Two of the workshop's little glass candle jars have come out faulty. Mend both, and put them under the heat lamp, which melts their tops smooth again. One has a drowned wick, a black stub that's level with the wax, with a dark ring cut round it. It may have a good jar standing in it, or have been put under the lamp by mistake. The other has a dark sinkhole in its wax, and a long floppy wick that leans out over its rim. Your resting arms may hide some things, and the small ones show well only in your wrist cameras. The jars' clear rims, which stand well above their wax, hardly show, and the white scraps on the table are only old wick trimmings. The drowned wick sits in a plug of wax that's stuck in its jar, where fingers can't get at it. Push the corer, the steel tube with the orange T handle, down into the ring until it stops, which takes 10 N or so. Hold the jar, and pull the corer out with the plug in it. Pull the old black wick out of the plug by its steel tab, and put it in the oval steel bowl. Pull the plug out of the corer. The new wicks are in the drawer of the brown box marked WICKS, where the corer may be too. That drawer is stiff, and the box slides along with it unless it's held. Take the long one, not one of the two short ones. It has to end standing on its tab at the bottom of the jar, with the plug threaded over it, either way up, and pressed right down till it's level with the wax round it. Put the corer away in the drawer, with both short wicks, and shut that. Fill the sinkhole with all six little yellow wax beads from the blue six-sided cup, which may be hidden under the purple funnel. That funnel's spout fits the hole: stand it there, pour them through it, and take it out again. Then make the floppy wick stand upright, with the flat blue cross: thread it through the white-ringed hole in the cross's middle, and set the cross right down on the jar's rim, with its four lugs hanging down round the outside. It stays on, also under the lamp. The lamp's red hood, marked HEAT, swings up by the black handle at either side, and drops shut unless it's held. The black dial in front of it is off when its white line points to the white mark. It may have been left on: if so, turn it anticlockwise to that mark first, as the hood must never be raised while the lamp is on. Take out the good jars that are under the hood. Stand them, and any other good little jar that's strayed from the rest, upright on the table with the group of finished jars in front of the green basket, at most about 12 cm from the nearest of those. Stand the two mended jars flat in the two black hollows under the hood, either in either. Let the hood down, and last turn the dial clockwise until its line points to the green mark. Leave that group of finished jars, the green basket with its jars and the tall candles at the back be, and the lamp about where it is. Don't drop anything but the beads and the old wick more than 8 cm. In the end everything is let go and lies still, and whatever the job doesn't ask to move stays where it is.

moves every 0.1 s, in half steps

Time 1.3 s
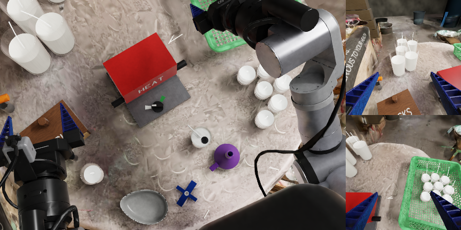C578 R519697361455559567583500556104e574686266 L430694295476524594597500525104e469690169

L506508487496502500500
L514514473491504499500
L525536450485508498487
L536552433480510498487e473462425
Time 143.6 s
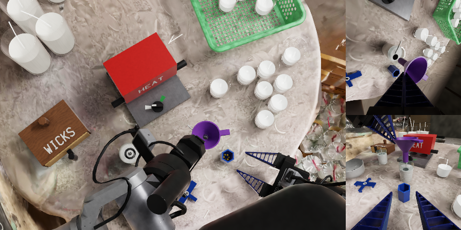C578 R539744274413520545545499589047e629666234 L515727282536580549547439564002e432673215

hold
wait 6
R496508502499504502500 L497504501497500501500
R492516505 L495508504
R483524509500506500500 L494508506497500501500
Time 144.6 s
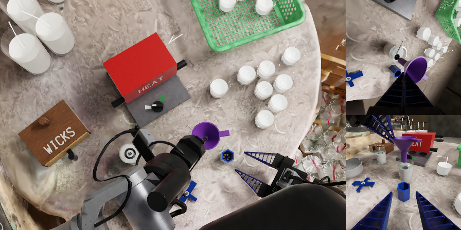C578 R538746275414520547548500588047e628668233 L514728282536581547548441565002e432673215

R477526512502508501500 L498508503
R479522511502506501500 L500506504
R484518511 L501506503
R486514512 L499506502
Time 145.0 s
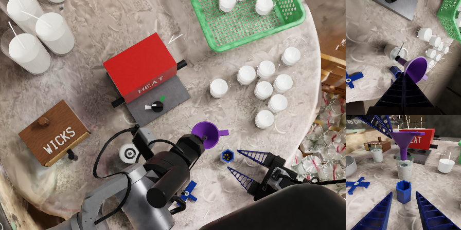C578 R535750276416520550551500586047e623673231 L514729283536581547548441565002e432673215

R485510510 L499506502
R487508506 L500506500
R488508504 L500506500
R488510504 L500506500
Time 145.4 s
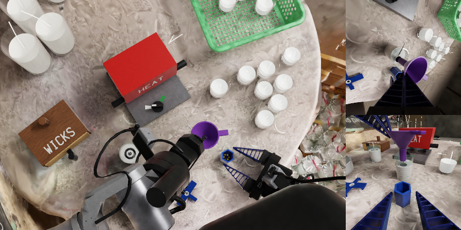C578 R533752278416520550551500586047e621675232 L514730283536581547548441565002e432674215

R487510506 L500506500
R489506503
R495502501500500500494
R497500498500500500494
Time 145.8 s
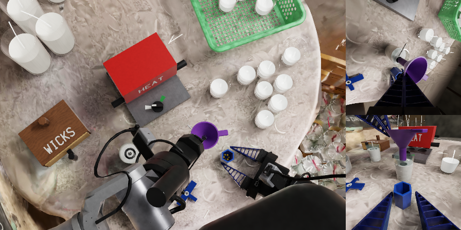C578 R531753279416520550551500586044e619677233 L514731283536581547548441565002e432674215

R498500499500500500488
R498500499500500500488
R498500499500500500488
R498500499500500500488
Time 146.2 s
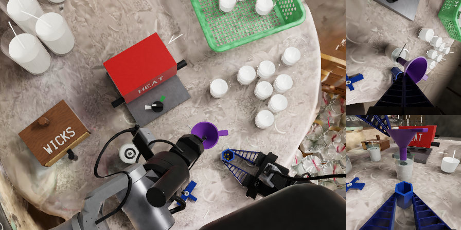C578 R531754279416520550551500586030e619677233 L514731283536581547548441565002e432674215

R498500499500500500488
R498500499500500500494
R498500499500500500494
R498500499500500500494
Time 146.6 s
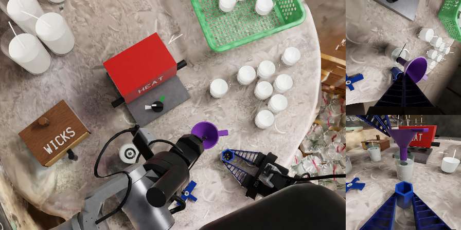C578 R531754279416520550551500586030e619677233 L514731283536581547548441565002e432674215

R500500500500500500504
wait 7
L500502500
L503504499497500501500
L503506499
L502506501
L499506502
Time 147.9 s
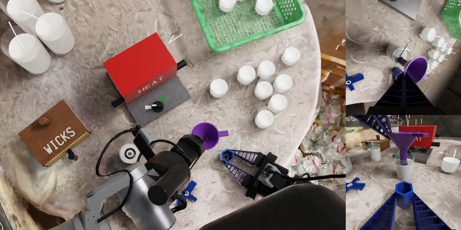C578 R531754279416520550551500586030e619677233 L514733283536582546548442566002e433674215

L500506500
L500506500
L500510500
L500514500
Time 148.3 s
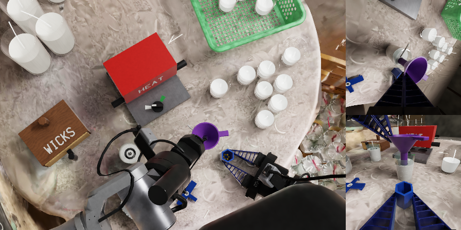C578 R531754279416520550551500586030e619677233 L515734283536581546548442566002e433675215

L498512499
L498508499
hold
hold
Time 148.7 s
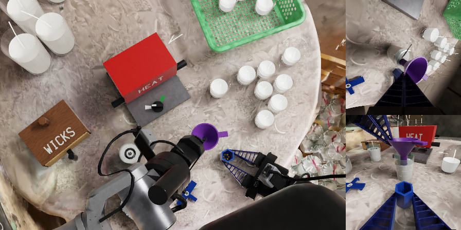C578 R531754279416520550551500586030e620676232 L514736283536581546548442566002e434675214

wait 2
R500488500
R500478500
R500456496504494500500
R502438492508490498500
